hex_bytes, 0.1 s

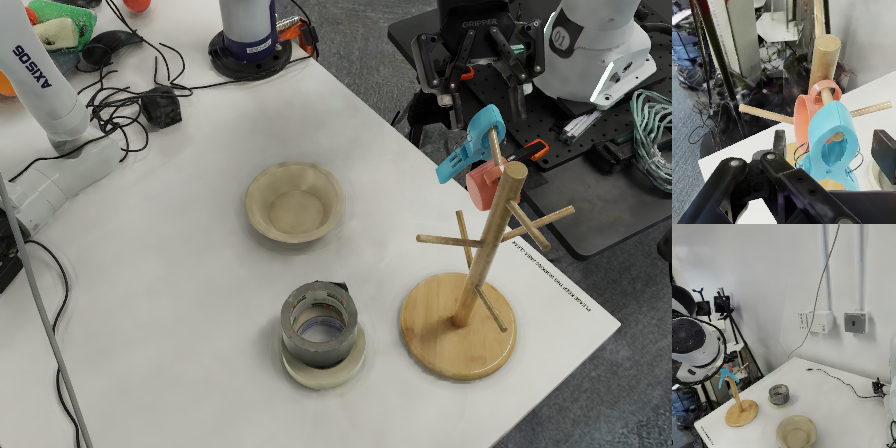R 167 496 476, 15 58 -80, -98 0 -18, 66. Camera 823, 0 83 56, 100 0 0

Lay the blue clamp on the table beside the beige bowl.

8008008008067FF807B31
